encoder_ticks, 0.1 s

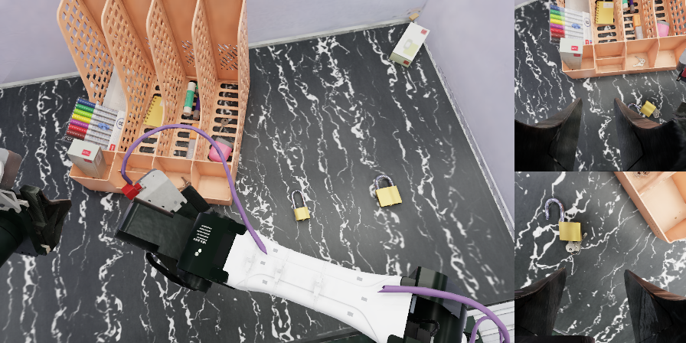R joints 58 120 105 -48 13 24, 277 100 109, 43 26 -86, 52 -85 -1, 65. L joints 3 66 67 -34 20 15, 339 266 264, 80 -30 -52, -38 -93 -4, 34. Camera 146 -3 753, 34 -6 -94, -20 -98 -1
2712,3412,3247,1505,2190,2321,65,2077,2798,2808,1660,2274,2218,34

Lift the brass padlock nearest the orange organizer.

2748,3476,3263,1628,2216,2298,65,2203,2771,2871,1567,2367,2223,36
